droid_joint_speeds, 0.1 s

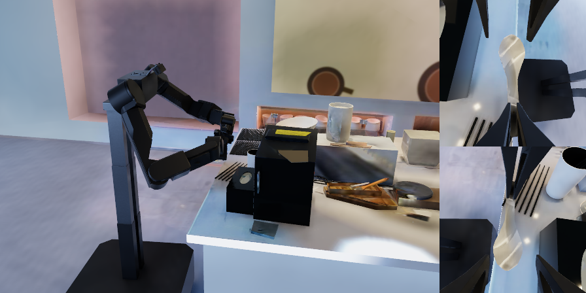R joints -31 27 36 -93 -55 54 66, 376 -49 196, 1 70 -71, 100 0 2, 52. L joints 45 -32 -59 87 72 -46 -68, 375 52 192, -18 -60 -78, -98 4 20, 7. Camera 579 -1764 887, -10 93 -34, 99 11 0

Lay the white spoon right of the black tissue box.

[0.02, -0.03, 0.00, 0.01, 0.09, 0.00, -0.05, 0.48, 0.00, 0.00, 0.00, 0.00, 0.00, 0.00, 0.00, 0.99]
